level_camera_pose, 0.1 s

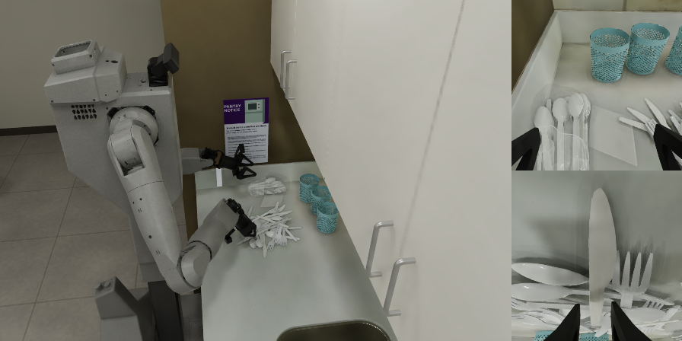R -16 1307 1436, 42 86 27, -53 -1 85, 24. L -15 1169 1721, 92 37 12, 13 -1 -99, 90. Camera 1340, 0 56 83, 100 0 0
R496827609542586527447499585024 L496792680592537512513499401090

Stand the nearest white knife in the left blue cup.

R495829609542587527447500585023 L496792680592537512513499401089
